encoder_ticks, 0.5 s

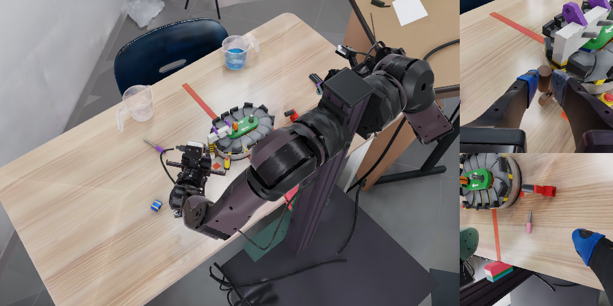R joints -22 29 35 103 75 10 -71, 222 -242 156, 45 49 -74, -4 -82 -57, 92. L joints -22 -35 48 47 -16 -31 -41, 321 132 78, 64 -72 -27, -75 -66 -1, 13. Camera -261 462 1105, 43 -31 -85, -59 -81 0
1801,2383,2447,3224,2898,2157,1245,92,1798,1649,2593,2582,1864,1696,1582,13

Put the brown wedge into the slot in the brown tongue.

1801,2383,2447,3224,2898,2157,1245,93,1776,1647,2638,2557,1845,1702,1562,0
